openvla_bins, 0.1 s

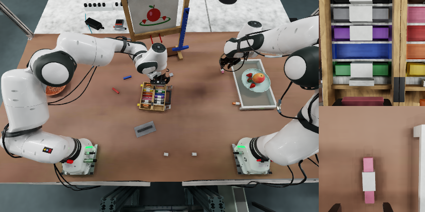R 490 -289 1025, 2 36 93, 100 -4 -1, 46. L 5 -155 1000, 1 38 93, -99 -9 5, 44. Camera 928, -1 -36 -93

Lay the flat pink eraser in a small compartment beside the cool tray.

128 128 128 128 128 128 133 128 128 128 128 128 128 9
